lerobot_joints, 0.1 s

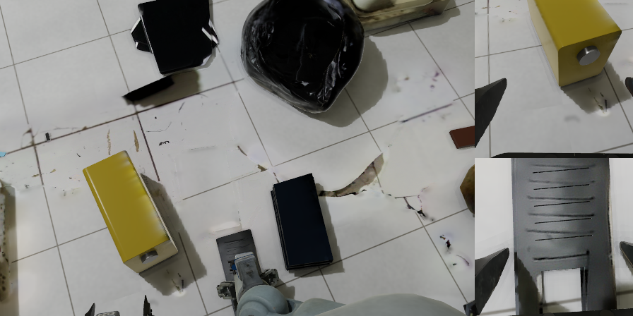R joints -65 70 -27 88 64 -20 57, 288 -57 10, 38 -3 -92, -4 -100 1, 100. L joints 115 -72 -29 -122 -11 15 -3, 288 210 220, 78 -12 -61, -15 -99 0, 101. Camera 102 23 1195, 39 -12 -91, -31 -95 0
{"right_j1.pos": -64.6, "right_j2.pos": 70.0, "right_j3.pos": -26.7, "right_j4.pos": 88.0, "right_j5.pos": 63.9, "right_j6.pos": -19.6, "right_j7.pos": 57.2, "right_grip.pos": 99, "left_j1.pos": 115.4, "left_j2.pos": -72.5, "left_j3.pos": -28.6, "left_j4.pos": -122.3, "left_j5.pos": -10.9, "left_j6.pos": 14.9, "left_j7.pos": -2.9, "left_grip.pos": 100}

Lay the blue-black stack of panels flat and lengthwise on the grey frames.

{"right_j1.pos": -64.6, "right_j2.pos": 69.9, "right_j3.pos": -26.7, "right_j4.pos": 88.2, "right_j5.pos": 63.9, "right_j6.pos": -19.6, "right_j7.pos": 57.3, "right_grip.pos": 100, "left_j1.pos": 115.4, "left_j2.pos": -72.5, "left_j3.pos": -28.6, "left_j4.pos": -122.3, "left_j5.pos": -10.9, "left_j6.pos": 14.9, "left_j7.pos": -2.9, "left_grip.pos": 96}
